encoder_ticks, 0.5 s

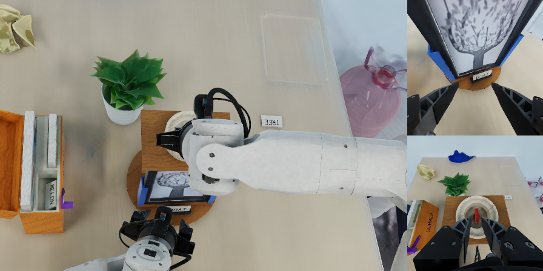R joints 28 -70 -19 -105 167 1 -75, 461 3 282, 55 -4 -83, -6 -100 1, 19. L joints 58 -42 -17 -127 -81 23 60, 369 35 78, 65 -29 -70, -36 -93 6, 69. Camera 11 193 1170, 45 -21 -87, -9 -98 19
2365,1257,1836,857,3954,2054,1196,19,2704,1572,1857,600,1121,2308,2727,69

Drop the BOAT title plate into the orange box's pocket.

2365,1257,1836,857,3954,2054,1196,20,2721,1458,1857,638,1115,2275,2881,69
